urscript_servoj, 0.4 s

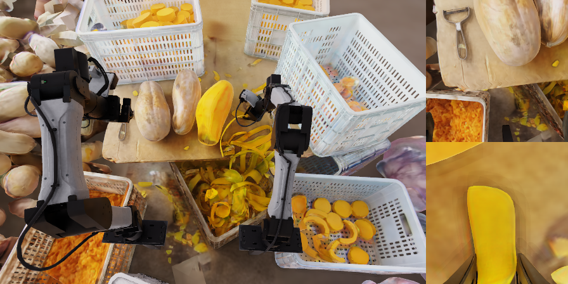R joints -2 139 110 -46 -31 -62, 519 -164 382, 23 50 -83, 90 -44 -2, 31. L joints 13 78 97 -84 7 12, 276 274 672, 44 -2 -90, -1 -100 1, 98. Camera -126 -32 1214, 51 1 -86, 5 -100 1
servoj([-0.0381, 2.4320, 1.9168, -0.8102, -0.5387, -1.0795]) # right
rq_move(174) # right
servoj([0.2326, 1.3573, 1.7007, -1.4678, 0.1237, 0.2149]) # left
rq_move(0) # left

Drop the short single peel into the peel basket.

servoj([-0.0372, 2.4274, 1.9053, -0.8005, -0.5284, -1.0761]) # right
rq_move(198) # right
